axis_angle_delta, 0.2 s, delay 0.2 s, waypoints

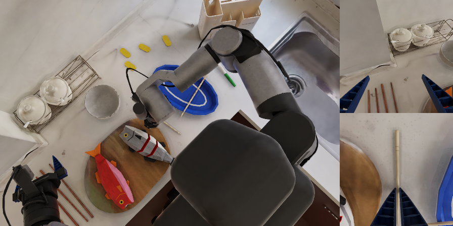R 309 -82 190, 0 0 -100, 16 -99 0, 5. L 443 322 354, 80 -20 -57, -27 -96 -4, 101. Camera 141 30 1240, 15 -15 -98, -70 -71 0

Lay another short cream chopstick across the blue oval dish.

right position: 0.0 0.0 4.4; rotation: -0.61 -0.55 -0.57 0.2; gripper: 0.1
